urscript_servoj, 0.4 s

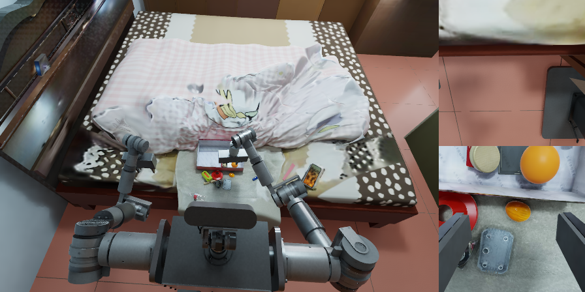R joints 156 -105 -117 -54 16 109 26, 537 -46 127, 18 1 -98, 13 -99 1, 47. L joints -117 -87 104 -110 -13 133 -20, 460 423 124, 1 -2 -100, 0 -100 2, 80. Camera -112 5 1263, 56 2 -83, 6 -100 2
servoj([2.7218, -1.8325, -2.0461, -0.9378, 0.2755, 1.8951, 0.4472]) # right
rq_move(105) # right
servoj([-2.0354, -1.5185, 1.8175, -1.9128, -0.2269, 2.3232, -0.3564]) # left
rq_move(0) # left

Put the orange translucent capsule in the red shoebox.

servoj([2.6958, -1.8313, -2.0680, -0.9227, 0.2675, 1.8588, 0.5278]) # right
rq_move(103) # right
